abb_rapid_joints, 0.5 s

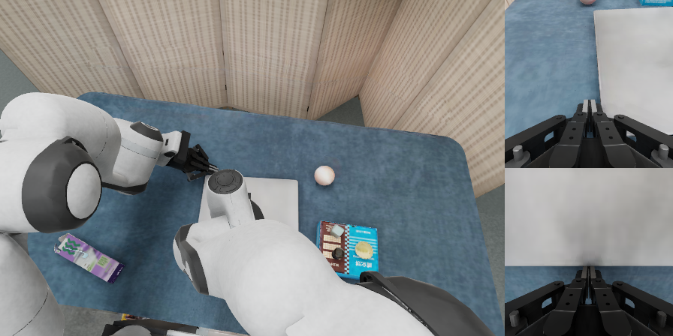R joints 55 14 -13 -143 16 148 -23, 320 42 38, -16 -2 -99, 11 -99 1, 1. L joints 9 33 -3 -121 -69 127 103, 543 157 24, 8 -76 -64, -100 -10 -1, 1. Camera 153 -42 897, 43 7 -90, 17 -99 0
T_ROB_R: MoveAbsJ [54.9,14.4,-13.2,-142.9,16.4,147.9,-23.5], vmax, fine, tool0;
T_ROB_R: g_MoveTo 1.3;
T_ROB_L: MoveAbsJ [8.9,33.2,-3.3,-121.3,-69.1,126.9,103.2], vmax, fine, tool0;
T_ROB_L: g_MoveTo 1.4;

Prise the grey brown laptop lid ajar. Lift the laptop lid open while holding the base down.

T_ROB_R: MoveAbsJ [59.6,5.9,-18.5,-149.1,-4.9,159.3,-4.6], vmax, fine, tool0;
T_ROB_R: g_MoveTo 0.0;
T_ROB_L: MoveAbsJ [8.9,32.4,-3.1,-122.5,-68.3,126.4,103.0], vmax, fine, tool0;
T_ROB_L: g_MoveTo 0.0;
